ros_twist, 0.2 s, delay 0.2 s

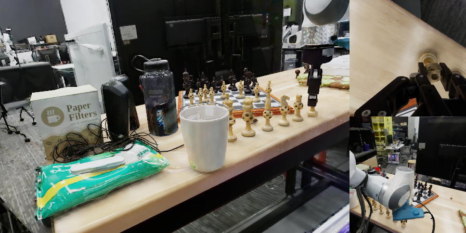R 296 -101 47, 0 0 -100, -50 87 0, 25. Camera -72 584 266, 83 -46 -33, -51 -85 -9

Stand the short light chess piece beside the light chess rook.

twist: {linear: {x: 0.000, y: 0.000, z: -0.008}, angular: {x: 0.00, y: 0.00, z: 0.00}}
gripper: {position: 0.039}
